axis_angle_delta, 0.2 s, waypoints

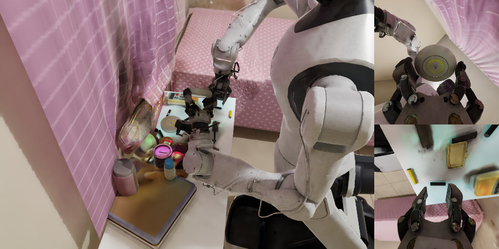R 312 -281 38, 2 21 -98, 100 -10 0, 47. L 351 -54 262, 25 -84 48, 68 51 53, 94. Camera 174 754 936, 19 -68 -71, -97 -26 -1

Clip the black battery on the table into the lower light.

right position: 0.2 0.0 -0.4; rotation: 0.24 -0.84 -0.48 0.3; gripper: 4.6
left position: 0.0 0.0 0.0; gripper: 5.9
